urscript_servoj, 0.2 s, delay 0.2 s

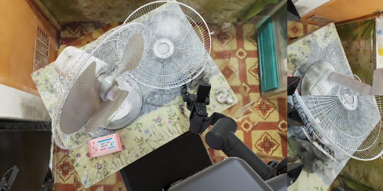R joints 23 -13 18 -113 -39 21 -55, 348 -238 18, 62 -34 -71, -48 -88 0, 77. L joints 58 23 58 -136 33 32 -47, 261 439 255, 75 -31 -59, -38 -92 0, 108. Camera 231 61 1047, 15 -6 -99, -35 -94 0
servoj([0.3958, -0.2302, 0.3161, -1.9728, -0.6875, 0.3603, -0.9652]) # right
rq_move(74) # right
servoj([1.0193, 0.4080, 1.0118, -2.3742, 0.5693, 0.5587, -0.8128]) # left
rq_move(0) # left

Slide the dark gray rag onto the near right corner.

servoj([0.3848, -0.2628, 0.3394, -1.9713, -0.7187, 0.3384, -0.9907]) # right
rq_move(223) # right
